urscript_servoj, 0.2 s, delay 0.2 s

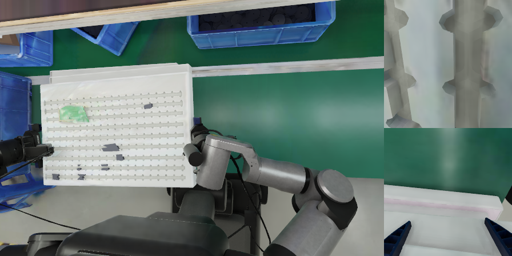R joints -35 -42 51 -130 -44 81 71, 255 -22 156, 13 33 -93, -99 -4 -15, 102. L joints 27 95 -3 -83 -63 -49 28, 238 554 161, 16 -15 -98, -99 -4 -15, 102. Camera 300 -198 995, -1 22 -98, 0 -98 -22
servoj([-0.6053, -0.7302, 0.8893, -2.2651, -0.7712, 1.4206, 1.2439]) # right
rq_move(0) # right
servoj([0.4627, 1.6503, -0.0560, -1.4482, -1.1046, -0.8595, 0.4816]) # left
rq_move(0) # left

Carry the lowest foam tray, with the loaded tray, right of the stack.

servoj([-0.5570, -0.8103, 0.8363, -2.3091, -0.8284, 1.3413, 1.1874]) # right
servoj([0.5643, 1.6741, 0.0263, -1.5990, -1.1279, -0.8035, 0.3748]) # left
